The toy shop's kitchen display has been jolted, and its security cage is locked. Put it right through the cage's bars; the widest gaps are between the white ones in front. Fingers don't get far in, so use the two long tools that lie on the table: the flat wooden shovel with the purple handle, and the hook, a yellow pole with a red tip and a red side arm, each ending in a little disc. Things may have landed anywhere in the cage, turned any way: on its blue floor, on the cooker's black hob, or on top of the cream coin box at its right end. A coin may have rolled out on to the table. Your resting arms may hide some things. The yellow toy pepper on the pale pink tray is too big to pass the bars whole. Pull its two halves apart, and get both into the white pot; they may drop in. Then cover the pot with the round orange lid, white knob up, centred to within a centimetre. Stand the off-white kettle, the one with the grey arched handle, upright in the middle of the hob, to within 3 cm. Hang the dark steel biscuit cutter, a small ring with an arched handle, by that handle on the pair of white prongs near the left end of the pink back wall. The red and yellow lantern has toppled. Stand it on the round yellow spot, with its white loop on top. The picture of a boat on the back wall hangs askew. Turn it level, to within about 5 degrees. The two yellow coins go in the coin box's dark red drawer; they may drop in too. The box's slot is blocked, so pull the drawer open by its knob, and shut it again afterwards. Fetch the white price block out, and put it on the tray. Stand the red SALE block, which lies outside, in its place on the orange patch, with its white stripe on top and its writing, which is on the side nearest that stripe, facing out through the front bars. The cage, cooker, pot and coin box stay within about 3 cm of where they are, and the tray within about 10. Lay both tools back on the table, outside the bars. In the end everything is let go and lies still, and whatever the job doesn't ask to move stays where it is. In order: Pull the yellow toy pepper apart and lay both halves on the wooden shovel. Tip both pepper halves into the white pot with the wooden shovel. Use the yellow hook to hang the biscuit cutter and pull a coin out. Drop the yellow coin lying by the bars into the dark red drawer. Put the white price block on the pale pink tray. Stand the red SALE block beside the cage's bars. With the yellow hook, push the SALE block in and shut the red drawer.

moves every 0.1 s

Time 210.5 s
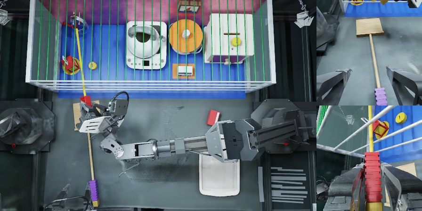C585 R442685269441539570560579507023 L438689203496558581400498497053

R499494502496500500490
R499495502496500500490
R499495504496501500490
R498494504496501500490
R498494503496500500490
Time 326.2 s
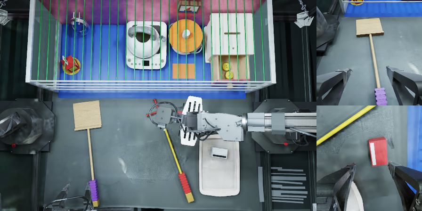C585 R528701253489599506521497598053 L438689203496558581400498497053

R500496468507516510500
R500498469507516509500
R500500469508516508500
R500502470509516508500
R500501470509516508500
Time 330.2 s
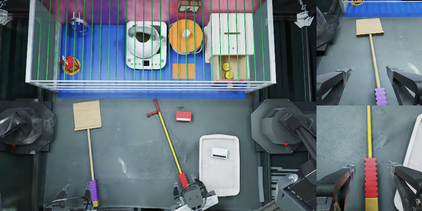C585 R526706203478575563594500533053 L438689203496558581400498497053

R500513502
R500515502
R500513501
R500511501
R499509502
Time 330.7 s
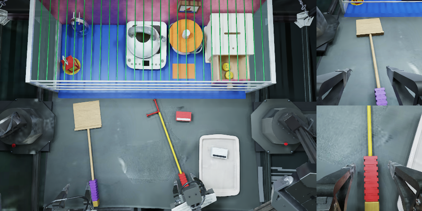C585 R526711203478575563594500534053 L438689203496558581400498497053

R500508501
R500509501
R500509502
R500505501
R499502500
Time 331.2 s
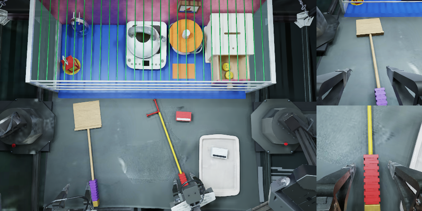C585 R526714203478574563594500534053 L438689203496558581400498497053

hold
hold
hold
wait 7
R500500500500500500460
R500500500500500500460
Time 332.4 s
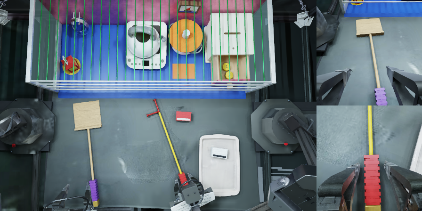C585 R526714203478574563594500533031 L438689203496558581400498497053

R500499500500500500461
R500499500500500500478
R500500501500501500478
R500500500500500500478
R499484499499501501490
R498468497498501502490
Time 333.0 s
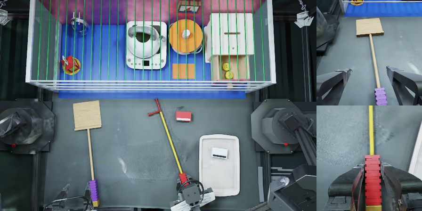C585 R526713203479574563594499533023 L438689203496558581400498497053

R500459490497503502490
R503457484496504502490
R508470477496509501490
R512482472496513500490
R514487468496515499490
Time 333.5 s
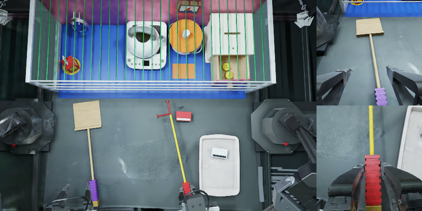C585 R528701196487577562598501519023 L438689203496558581400498497053

R515491469496515498490
R514489473496515499490
R514489474496515499490
R511495480496512499490
R509501485497509499490
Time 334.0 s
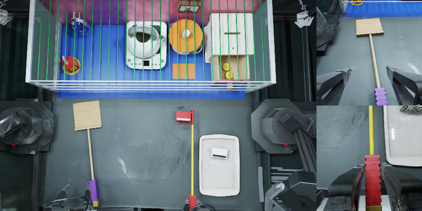C585 R533699187503580559600500496023 L438689203496558581400498497053

R505508491498505500490
R503512496
R502512498
R502508499
R502508500
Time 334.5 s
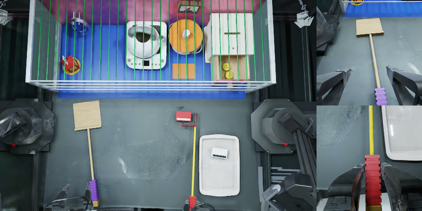C585 R533703185504581558600500493023 L438689203496558581400498497053

R502508500
R502509500
R502509501501501499490
R503509501
R502506501
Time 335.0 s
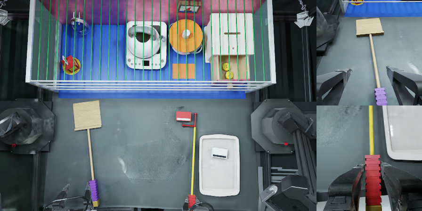C585 R533707185505581559600499493023 L438689203496558581400498497053

R501502500
hold
hold
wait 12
R498498505500499502490
R497496509
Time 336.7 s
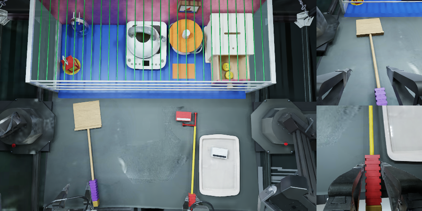C585 R534708186505580559600499493023 L438689203496558581400498497053

R495496514500499503490
R495497516
R499498521500498502490
R503497525500497502490
R506496526499496501490
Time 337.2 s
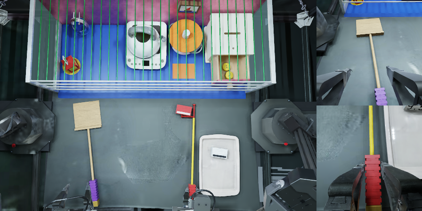C585 R534708195502580560600501495023 L438689203496558581400498497053

R506497527499496501490
R506498527499496501490
R506499527500496501490
R507498527500495500490
R507498528500495500490
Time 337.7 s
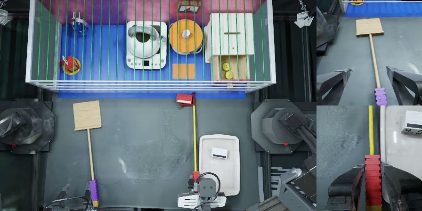C585 R538708206498581559600502500023 L438689203496558581400498497053

R506499528500496500490
R505499528500496500490
R504499528501496500490
R504499528501496500490
R503500528
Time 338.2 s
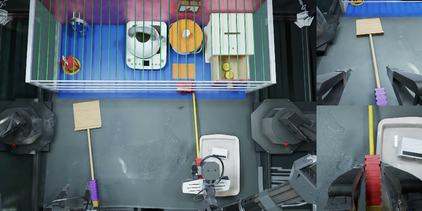C585 R540708218495581559600502505023 L438689203496558581400498497053

R502500528
R502501528
R502502525
R501501519
R500501516501498499490
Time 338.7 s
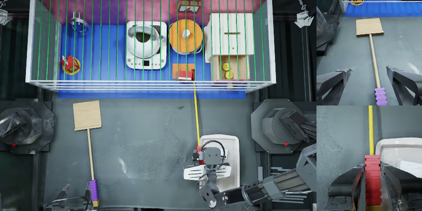C585 R541707228495581559600503505023 L438689203496558581400498497053

R500500513
R501500512
R500500510
R501500510
R500501508
